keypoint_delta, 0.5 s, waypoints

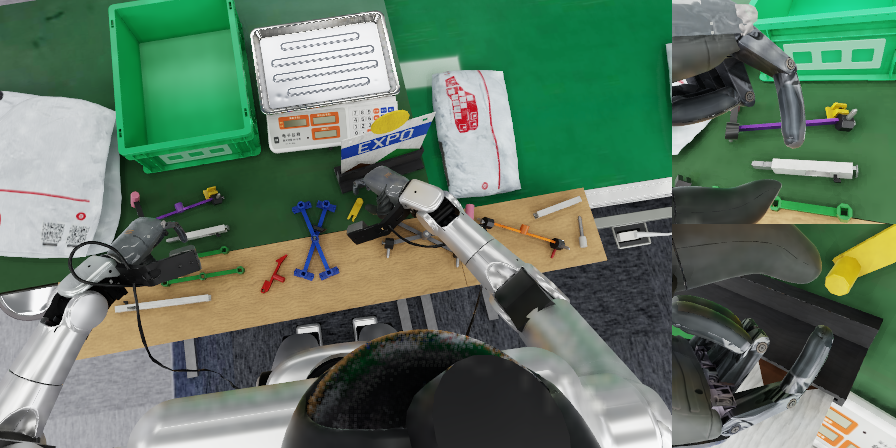R 64 958 276, -14 99 3, -55 -11 83, 31, tips 68 136 108, 68 147 132, 26 100 80, 23 99 84, 8 124 87. L -306 821 136, 41 91 5, -4 7 -100, 21, tips 39 -135 109, 22 -135 145, -11 -109 87, -17 -111 85, -26 -133 88. Camera 1008, 0 98 22, 100 0 0

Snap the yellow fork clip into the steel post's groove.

R498516502492499509504501492t499503497i499497499 L500500500501500496501499504t500500500i500501500
